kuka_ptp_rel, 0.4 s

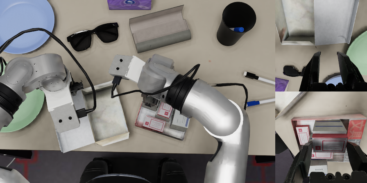R joints -105 -28 88 20 60 74 43, 297 -43 88, 0 0 -100, 95 -32 0, 52. L joints -114 66 -108 11 -12 -42 -76, 277 158 127, -1 0 -100, -32 95 0, 27. Camera 94 -10 905, 24 1 -97, 3 -100 0

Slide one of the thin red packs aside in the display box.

R: PTP_REL {A1 -2.10, A2 -1.08, A3 0.64, A4 -0.66, A5 0.55, A6 0.10, A7 1.44}
R: GRIP(38.2)
L: GRIP(26.4)
